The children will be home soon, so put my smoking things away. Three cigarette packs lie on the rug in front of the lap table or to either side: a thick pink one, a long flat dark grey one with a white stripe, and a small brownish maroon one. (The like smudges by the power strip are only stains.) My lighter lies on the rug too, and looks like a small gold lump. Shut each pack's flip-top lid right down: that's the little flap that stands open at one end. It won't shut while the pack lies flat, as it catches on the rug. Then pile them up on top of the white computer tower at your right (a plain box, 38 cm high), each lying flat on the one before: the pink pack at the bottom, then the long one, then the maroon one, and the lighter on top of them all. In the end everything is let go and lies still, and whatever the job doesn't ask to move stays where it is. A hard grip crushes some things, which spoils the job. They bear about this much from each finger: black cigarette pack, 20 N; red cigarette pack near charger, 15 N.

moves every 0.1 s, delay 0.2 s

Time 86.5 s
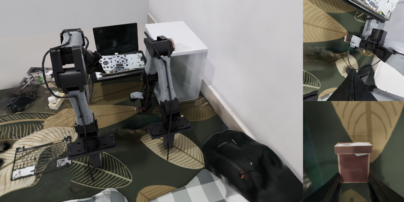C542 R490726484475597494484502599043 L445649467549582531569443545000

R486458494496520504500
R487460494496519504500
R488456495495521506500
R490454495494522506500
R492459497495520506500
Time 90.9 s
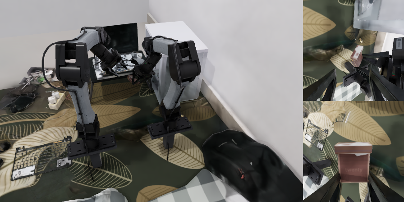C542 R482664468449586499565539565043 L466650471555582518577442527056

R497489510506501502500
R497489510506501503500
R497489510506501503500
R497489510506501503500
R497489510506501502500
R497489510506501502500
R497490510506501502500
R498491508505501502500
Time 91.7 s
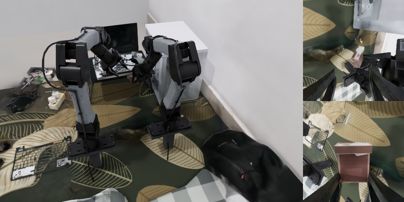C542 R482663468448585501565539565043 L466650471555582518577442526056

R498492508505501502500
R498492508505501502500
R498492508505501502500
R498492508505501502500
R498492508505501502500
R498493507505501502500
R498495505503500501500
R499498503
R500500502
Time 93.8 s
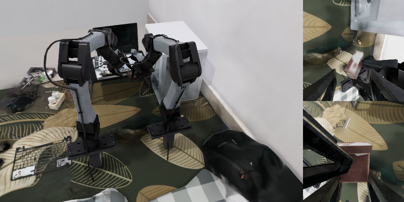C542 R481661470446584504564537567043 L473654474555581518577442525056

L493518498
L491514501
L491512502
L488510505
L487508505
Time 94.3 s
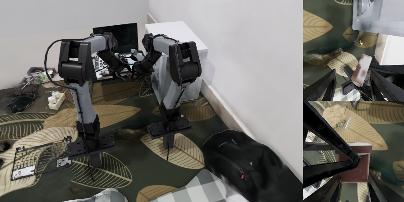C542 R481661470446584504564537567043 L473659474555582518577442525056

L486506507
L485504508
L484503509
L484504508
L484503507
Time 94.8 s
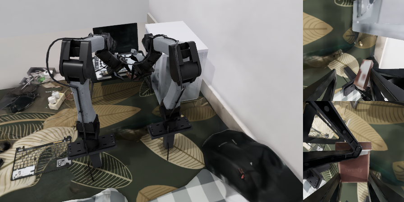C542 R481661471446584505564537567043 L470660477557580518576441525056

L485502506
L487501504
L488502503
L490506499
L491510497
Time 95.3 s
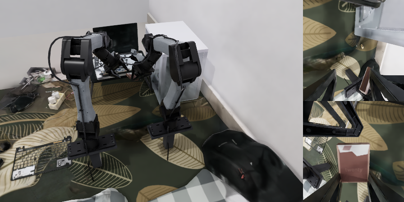C542 R481661470446584505564537567043 L466660481555581518577442526056

L494511494
L496514491
L499514488
L501511488
L502505489
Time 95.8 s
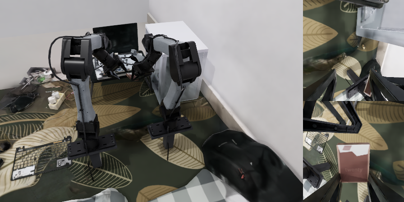C542 R481661470447584504565538567043 L465662480555582518577442526056

L502502490
L503500489
L504500488
L503500490
L502499492
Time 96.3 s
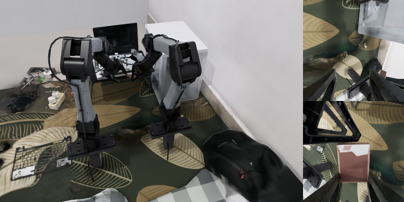C542 R481661470446584504564537567043 L466666478555582517577443526056

L501499493
L501499492
L500499492
L500499492
L500499492
L500499492
L500499492
L500498493
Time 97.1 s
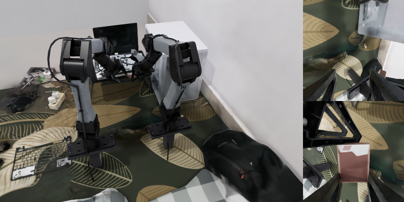C542 R481661470447584504564538567043 L466666478555582518577442526056

L501499494
L501499495
L501500496
L501500496
L501500496
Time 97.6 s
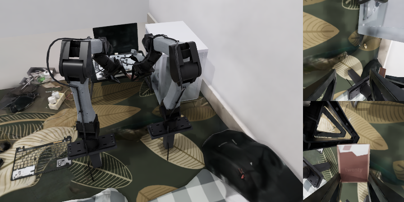C542 R481661470447584504564537567043 L466665477554582519578442526056

L501500496
L501500496
L501500496
L501500496
L501500497
L501500498
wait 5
L497499503
L492498507
R501498503501501500500 L485491509
R503496504501502499500 L480485510
R511489509501506497500 L476477509
R520484513500509495500 L473473507
R531474520499515492500 L470469503500502500460
R538471521497518489500 L467466500499502501460
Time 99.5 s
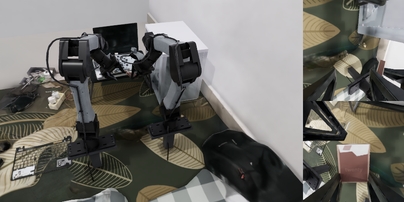C542 R481658473445583509565535567043 L461659477555581518577442526056

R538473517495518488500 L476479499499502501463
R536477512493517488500 L486492499498502501483
R535482507492516489500 L494504499497502501500
R534482506491517489500 L495505503
R533480505492517490500 L495504508
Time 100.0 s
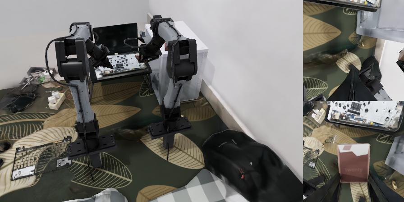C542 R491643488455585526580526554043 L453648476556581518577441525000

R532478506493517490500 L494504510
R533479505493517490500 L494504511
R534480505493517490500 L494503511
R534482504493517490500 L494503512
R536486505493518490500 L494503512
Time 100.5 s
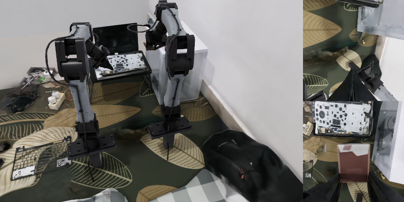C542 R501630497468588536591517537043 L453648475556581516577442525000

R539490507492518490500 L494503512
R537495506492517491500 L494503512
R538502508491517491500 L494503511
R536507507491516491500 L495502509
R532509506491515492500 L495501507
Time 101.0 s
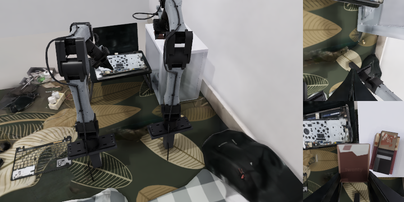C542 R513621506484589543598509518043 L453649475556581515577442525000

R527513504490512493500 L495500506
R523515501490510494500 L495500506
R520516499490509495500 L495501505
R517515496490507495500 L495501505
R513514494490506496500 L495501505
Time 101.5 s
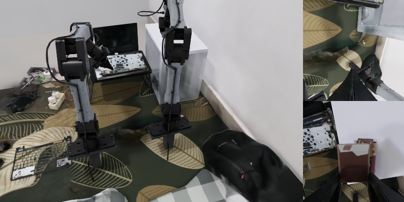C542 R521622513495591541600504504043 L453649476556581515577442525000

R510514492490504497500 L495501505
R509516490489504497500 L495501505
R508516490489503498500 L496501505
R508516490488503498500 L498501504
R508514490489503498500 L499500503
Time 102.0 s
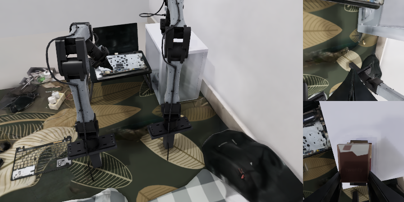C542 R524626515498593537600502500043 L452649476556581516577442525000

R507511489491503498500 L499500502
R506509488492502498500
R506507487493502498500
R506507487493502498500
R506507487493502497500
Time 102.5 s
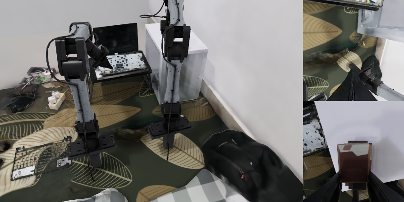C542 R524628516499594533600502499043 L452649477556581517577442525000

R506507487493502498500
R506507487493502498500
R506507487493502498500
R506507487493502498500
R506507487493502498500
R506507487493502498500
R506507487493502498500
R505507489494502498500
R503505492495501498500
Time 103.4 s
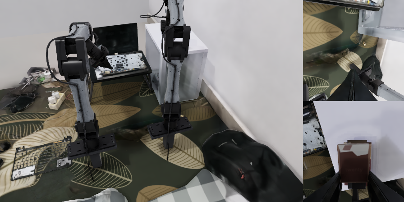C542 R525628515499595532600501499043 L452649477555582517578442525000

R501504495496500499500
R500504497
R500503498
R500503500
R500502500
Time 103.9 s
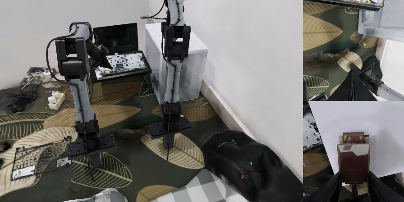C542 R526629513501596528600500498043 L452649477555582517578442525000

R500502500
R500502500
R500502501
R500502501
R500502501
R500502501
R500504501
R500506501
R500506500500500500524
R500507501500500500524
R500502501501500500514
R500498502
R500495501503500500500
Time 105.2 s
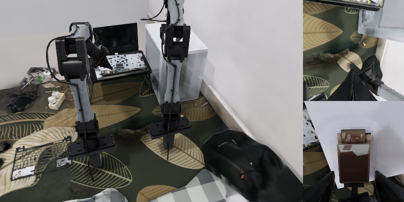C542 R526632512501597525600499498066 L452649477555582517578442525000

R500493501504500500500
R500486501507500500500
R500479501509500499500
R501471498513499499500
R503464494516499500500
R506467483518496500495
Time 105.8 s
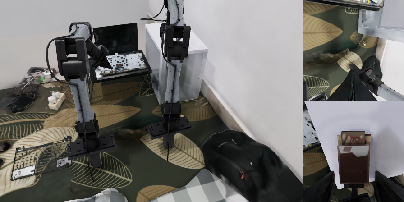C542 R526631513501596527600499498066 L452649477555582517578442525000

R509477474516494501495
R509496467512491501494
R507507470510488501494
R505512476509487501494
R504517481509486501494
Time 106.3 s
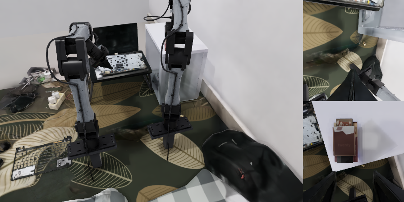C542 R531625502501592540600500498059 L452649477555582517578442525000

R504520483509485501494
R503524483509484501495
R503526486509484501500
R502528490510483501500
R502530492510483501500
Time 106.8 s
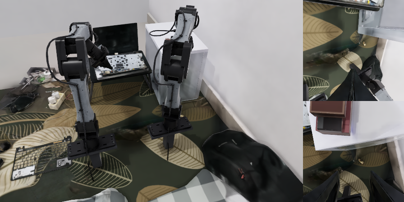C542 R536636489495591542600502508050 L452649477555582517578442525000

R503531495509483500500
R503532497510482500500
R503533499510482500500
R500520502509486499500
R500520504509486499500
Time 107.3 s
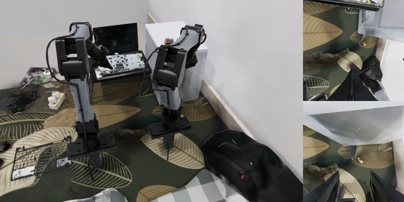C542 R540652482487590543598504520050 L452649477555582517578442525000

R501523504509486499500
R503534500507486500500
R500524501506488500500
R500525504507487499500
R501529505507487499500
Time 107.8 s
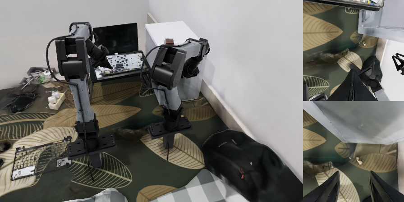C542 R542665479483589543595504531050 L452649477555582517578442525000

R502539502505487500500
R500528503504489500500
R500526505505489499500
R500528506506489498500
R500540503504488499500
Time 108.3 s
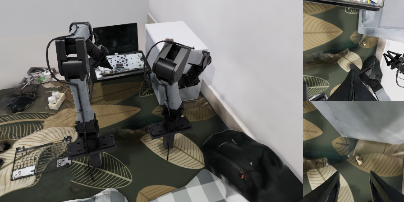C542 R544678478479589541592503540050 L452649477555582517578442525000

R499530503503490500500
R501528505504490499500
R502529507505490498500
R500540503503489499500
R498530502502491500500
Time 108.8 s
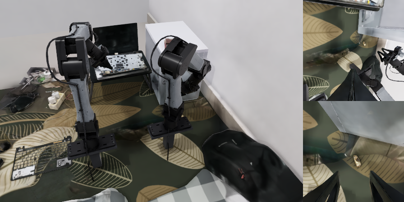C542 R546691478477589538587502548050 L452649477555582517578442525000

R500529504503491498500
R502530505504491497500
R501538502502490497500
R499531500501492498500
R501525501502493497500
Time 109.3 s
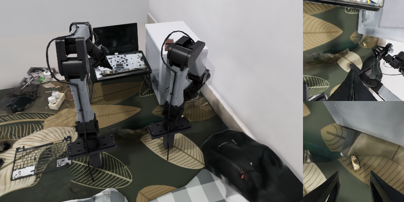C542 R546705478474590535583502556050 L452649477555582517578442525000

R501520502503493497500
R499521500501493498500
R497520497500494499500
R497516498501495499500
R496513498501495500500
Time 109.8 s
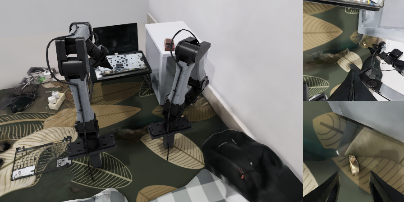C542 R548715479474591533579501561050 L452649477555582517578442525000

R495512497501496500500
R495511496500496501500
R494511496500496501500
R494511496499496501500
R495508496500497501500
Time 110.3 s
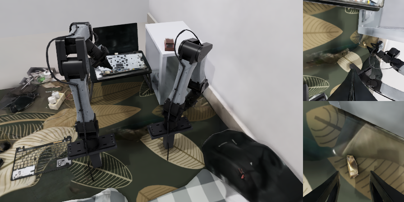C542 R548720479475591532577499563050 L452649477555582517578442525000

R495504497500497501500
R495502497500497501500
R494502497
R494502497
R494502497
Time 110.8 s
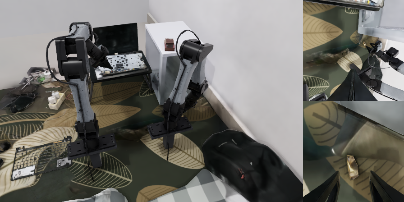C542 R548722479475591532577499564050 L452649477555582517578442525000

R494501497
R494501497
R494501497
R494501497
R494501497
R494501497
R494501497
R494501497
R495501497
R495501497
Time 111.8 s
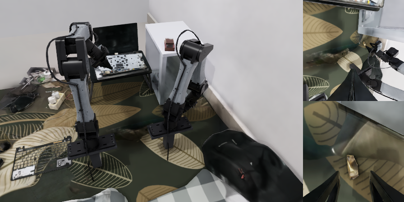C542 R548722478475592531576498565050 L452649477555582517578442525000

R495501497
R495500497
R496500498
R496500498
R496500498
R496500498
R496500498
R496500498
R496500498
R497500499
R497500499
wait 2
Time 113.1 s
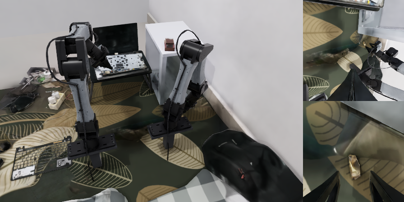C542 R547722478474591531576500566050 L452649477555582517578442525000

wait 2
R500508501501498500500
R501516501501496500500
R503520502501495500500
R506513506502496498500
R510508512504496496500
R511506513505497496500
R510508511504498497500
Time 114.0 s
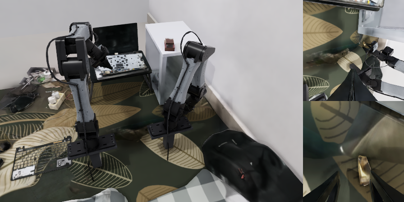C542 R545728475469591526572505569050 L452649477555582517578442525000

R508509508503498497500
R508508508503499497500
R508508509503499497500
R508506509503500497500
R508505508503500497500
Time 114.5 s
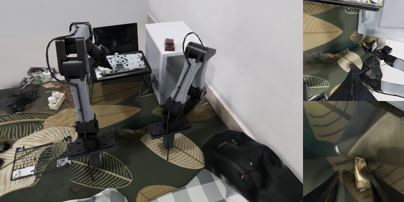C542 R545732476469591526571503571050 L452649477555582517578442525000

R507502508503500497500
R507501507503500498500
R506500507503500498500
R506500506
R506500506
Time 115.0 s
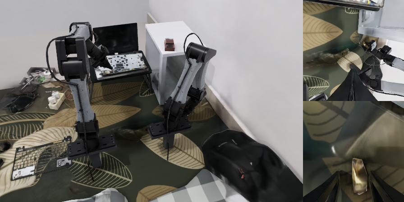C542 R546733477470591527571502571049 L452649477555582517578442525000

R506500505
R506500505
R506500505
R505500505
R505500505
R506500505
R505500505
R505500505
R505500505
R505500505
R505500505
R505500504
R504500503
R503500502
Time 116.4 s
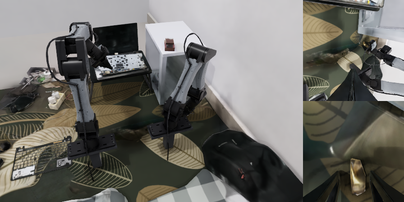C542 R546733477470591528570501571049 L452649477555582517578442525000

R502500501
R502500501
hold
R502500501
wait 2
R501500501500500500472
R500500501500500500472
R500500500499500500485
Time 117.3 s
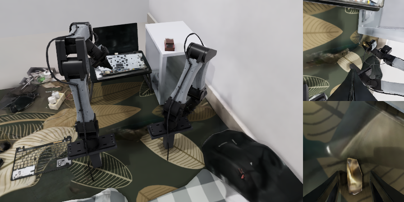C542 R547733478471591529571500571043 L452649477555582517578442525000

hold
hold
R498500499
R498500498
R498500498499500500507
